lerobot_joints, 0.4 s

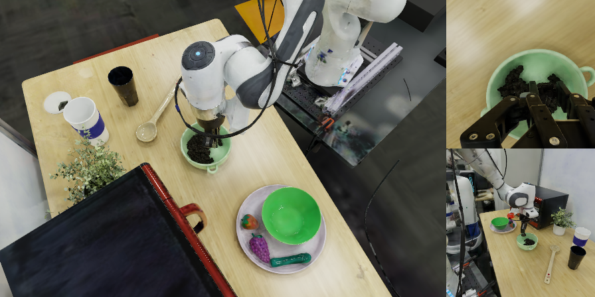R joints 18 9 -21 -133 10 139 41, 506 -17 93, -5 6 -100, 80 60 0, 29. Camera 795 338 940, -30 -34 -89, -74 68 -1
{"j1.pos": 17.7, "j2.pos": 8.8, "j3.pos": -20.7, "j4.pos": -133.3, "j5.pos": 10.0, "j6.pos": 139.5, "j7.pos": 41.4, "grip.pos": 33}

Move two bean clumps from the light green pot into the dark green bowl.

{"j1.pos": 22.8, "j2.pos": 4.7, "j3.pos": -18.3, "j4.pos": -133.3, "j5.pos": 6.2, "j6.pos": 136.6, "j7.pos": 50.8, "grip.pos": 0}
